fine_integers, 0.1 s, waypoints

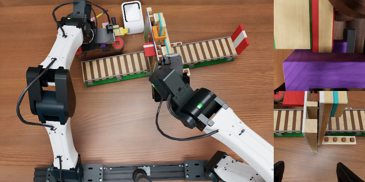R 280 -68 241, 66 10 -75, 13 -99 -2, 57. L 511 180 95, 37 -13 -92, -93 -14 -35, 30. Camera 22 33 910, 31 -2 -95, -3 -100 1
27987,-6811,24056,-28719,-1714,-10940,5727,51092,17965,9483,-22008,19510,-5513,3037

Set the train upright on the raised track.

28009,-6792,24130,-28729,-1714,-10917,5739,50215,18674,16189,-20472,18242,-6850,0
